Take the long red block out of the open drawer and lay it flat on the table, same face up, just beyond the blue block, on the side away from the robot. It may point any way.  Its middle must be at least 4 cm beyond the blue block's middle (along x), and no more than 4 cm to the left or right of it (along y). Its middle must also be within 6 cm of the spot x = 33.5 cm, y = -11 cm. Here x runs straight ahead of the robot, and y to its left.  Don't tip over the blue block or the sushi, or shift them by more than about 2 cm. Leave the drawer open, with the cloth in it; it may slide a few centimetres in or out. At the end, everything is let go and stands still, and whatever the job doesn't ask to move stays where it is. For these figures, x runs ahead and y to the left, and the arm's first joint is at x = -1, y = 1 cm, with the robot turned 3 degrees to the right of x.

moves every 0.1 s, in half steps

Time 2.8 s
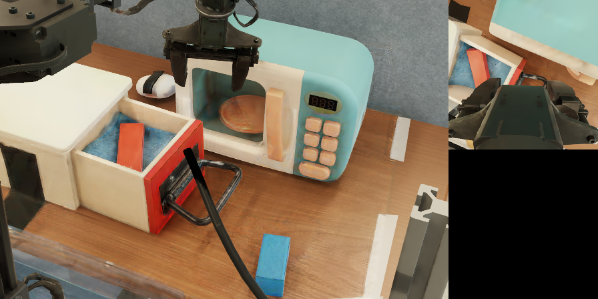C540 R497595399490598515400490499048

R472504494500488498500
R445502487502476496500
R427512484504470494500
R427508488508472492500
R433518488506472494500
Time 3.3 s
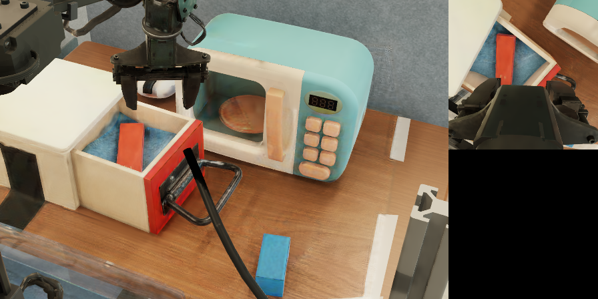C540 R483600395489599512403491479048

R437528489506470494500
R458534494504478496500
R476536501502484500500
R494520504502492500500
R500502506
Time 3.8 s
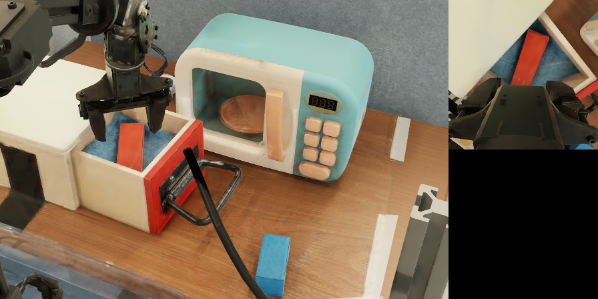C540 R475607393489599511407494463048

R502498506
R502498506
R502498506
R502496508
R502496506
R500498504
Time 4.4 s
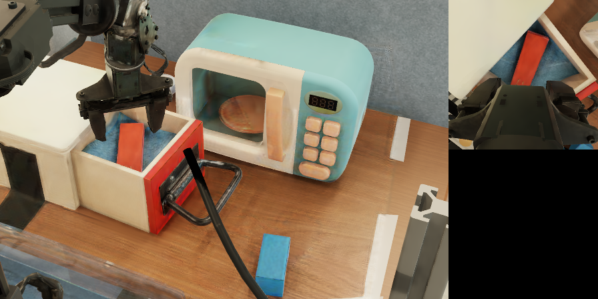C540 R475607393489599511407494463048

hold
hold
hold
R500516502
R502532502
R502538498500502500500
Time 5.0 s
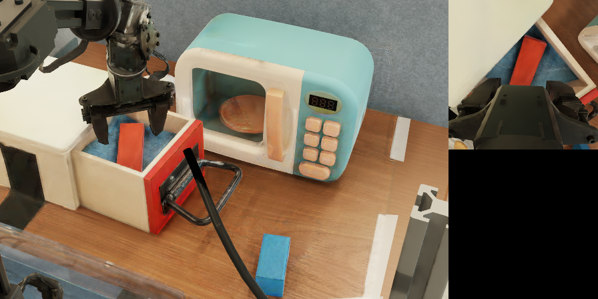C540 R475610395490599514407495463048

R500536496
R500530496
R500522496
R500518496
R500516496
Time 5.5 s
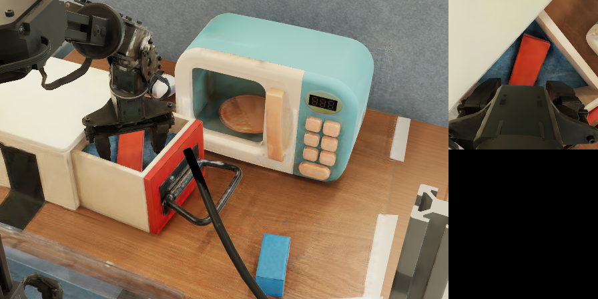C540 R475616395490598514407495464048

R500516496
R500516496
R500516496
R500514498
R502508496498500500460
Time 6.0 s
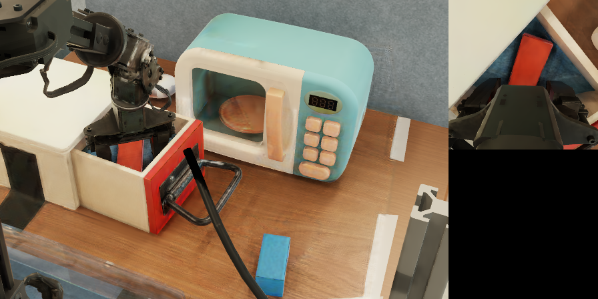C540 R475619395490598514407495464048

R500504496498500500460
R500502496498500500466
R498502496498500500473
R500502496498500500473
R500502496498500500473
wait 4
R502476500502504500490
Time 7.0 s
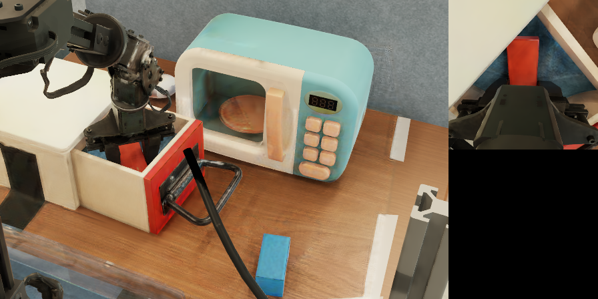C540 R475619394490599513407495464029

R506450502502508498490
R513440491500540500490
R519434475498570502490
R515422477498552502490
R507412484498526500490
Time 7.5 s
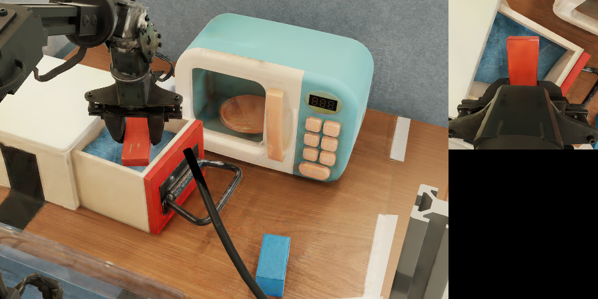C540 R478606392496598517400496501029

R535424478496506500490
R568444466494492500490
R599484451488494499490
R611512446486496501490
R617532446484496499490
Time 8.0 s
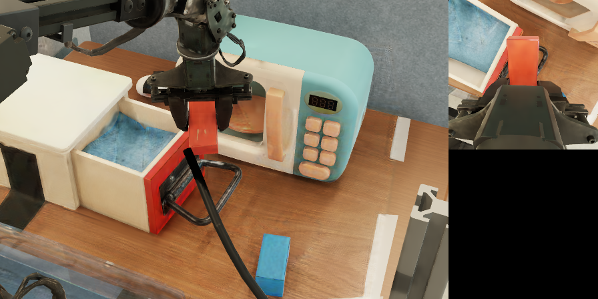C540 R499599384500599513400501494029

R617546450484498497490
R608560460486496499490
R606568470488494499490
R585568485490496497490
R564564496494498496490
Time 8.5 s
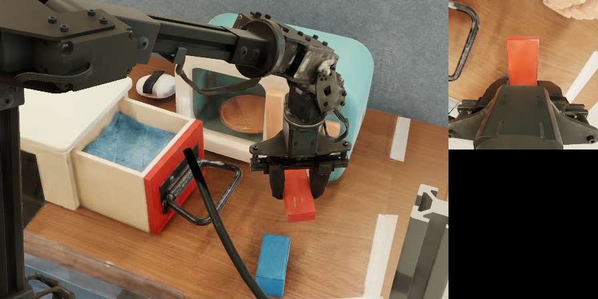C540 R521614376498600501401498490029

R540548502496496498490
R528534508
R518516505
R510502503
R508496502
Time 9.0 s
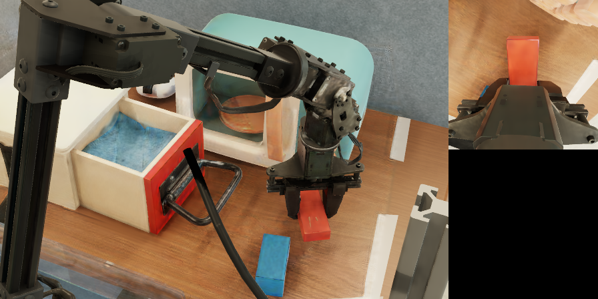C540 R525622377497600499401497488029

R508496502
R508494500
R508494500
R506496500
R504496502
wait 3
R494516504500498500490
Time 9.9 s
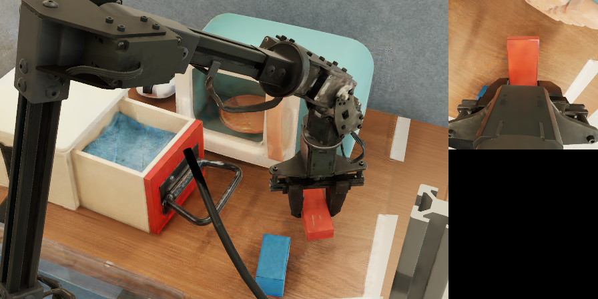C540 R526621377498600499401498488029

R486534507500496502490
R486540503
R488538501
R488530501
R490522499
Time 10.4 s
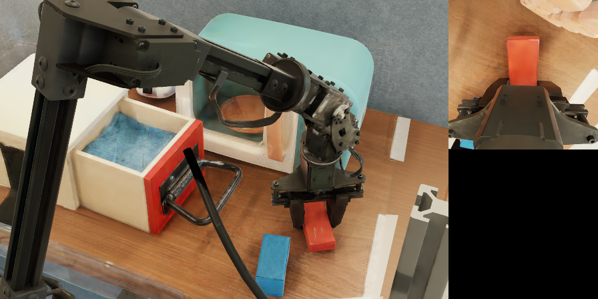C540 R527627378501600501401501486028

R492512502498500504514
R490508501498500504513
R492506500500500504510
R492506502
R492504504
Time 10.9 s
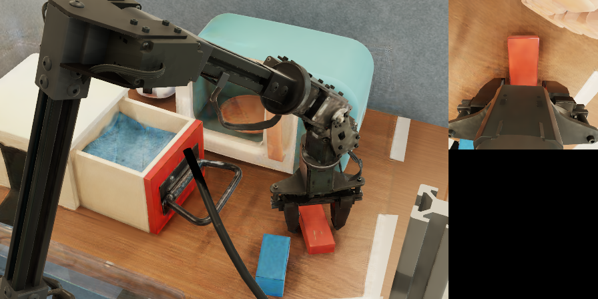C540 R527628378501600500401501486040

R492506500
R498466500500500500509
R502426500500502498509
R502404498500502498505
R498394494
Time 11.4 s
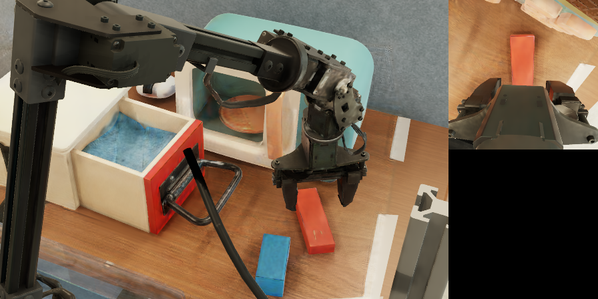C540 R527617379502600502401502486048

R496434494
R496476494
R495494490494504506500
R493496490494504506500
R492498492494502506500
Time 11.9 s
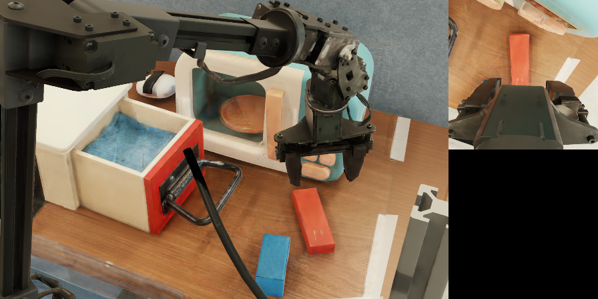C540 R527611379503600503401503487048

R494496492496502506500
R496498494
R498498496
hold
hold
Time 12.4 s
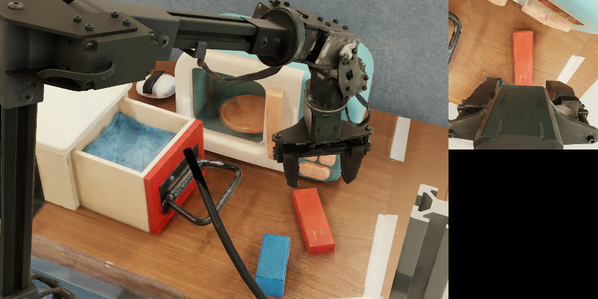C540 R527611378501600501401501487048

hold
hold
hold
hold
hold
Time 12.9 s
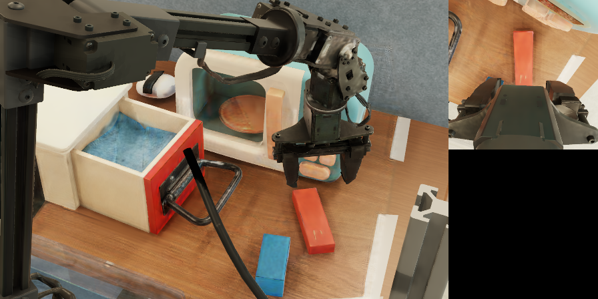C540 R527611378501600501401501487048

hold
hold
hold
hold
hold
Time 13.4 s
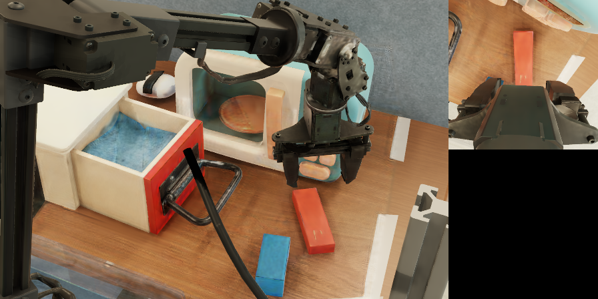C540 R527611378501600501401501487048

hold
hold
hold
hold
hold
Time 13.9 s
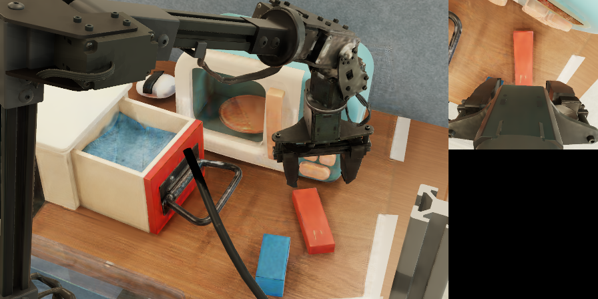C540 R527611378501600501401501487048

done
